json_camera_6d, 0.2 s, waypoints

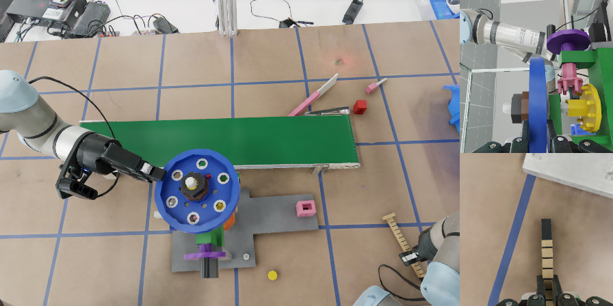R 445 254 722, 9 49 86, -94 33 -9, 10. L -127 43 544, 92 29 -28, 15 39 91, 19. Camera 807, -5 -40 -91
{"right": {"position": [0.445, 0.254, 0.722], "rotation": [0.324, 0.806, -0.495, -0.942, 0.325, -0.088], "gripper": 0.010}, "left": {"position": [-0.127, 0.043, 0.544], "rotation": [-0.370, 0.873, -0.316, 0.153, 0.393, 0.907], "gripper": 0.019}}

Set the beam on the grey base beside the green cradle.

{"right": {"position": [0.423, 0.224, 0.692], "rotation": [0.390, 0.779, -0.491, -0.915, 0.388, -0.111], "gripper": 0.000}, "left": {"position": [-0.127, 0.043, 0.544], "rotation": [-0.370, 0.874, -0.316, 0.153, 0.392, 0.907], "gripper": 0.000}}
